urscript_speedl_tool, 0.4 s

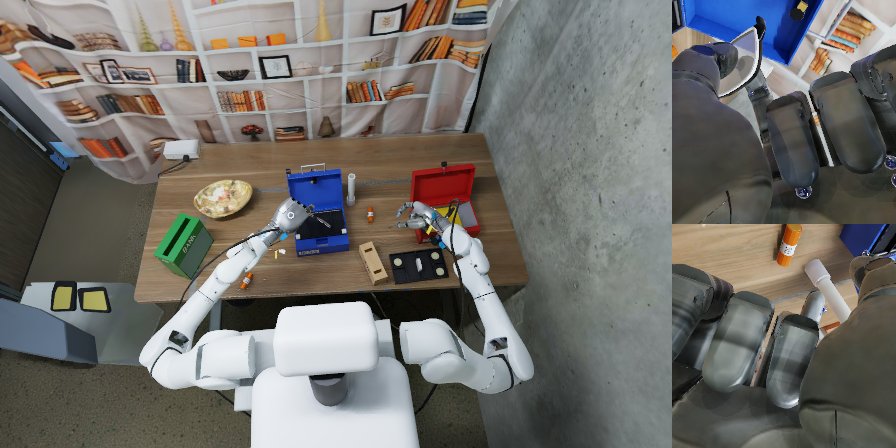R 206 1172 646, -66 75 2, -27 -22 -94, 28, tips -55 -141 235, -53 -176 234, -27 -142 136, -6 -143 132, 16 -145 129. L -116 1134 657, 15 75 64, 47 -62 62, 2, tips -42 163 220, -42 173 222, -21 153 127, 0 156 123, 20 157 118. Camera 1345, -1 88 47, 100 1 0

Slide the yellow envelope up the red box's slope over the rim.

speedl(in_tool([0.106, -0.072, -0.019, 0.17, 0.43, -0.28]), a=5) # right
rq_move(175) # right
set_thumb([0.000, 0.000, 0.000]) # right
set_index([0.000, 0.000, 0.000]) # right
set_middle([0.000, 0.000, 0.000]) # right
set_ring([0.000, 0.000, 0.000]) # right
set_little([0.000, 0.000, 0.000]) # right
speedl(in_tool([0.120, -0.049, 0.038, 0.19, 0.06, -0.44]), a=5) # left
rq_move(255) # left
set_thumb([0.000, 0.000, 0.000]) # left
set_index([0.000, 0.000, 0.000]) # left
set_middle([0.000, 0.000, 0.000]) # left
set_ring([0.000, 0.000, 0.000]) # left
set_little([0.000, 0.000, 0.000]) # left
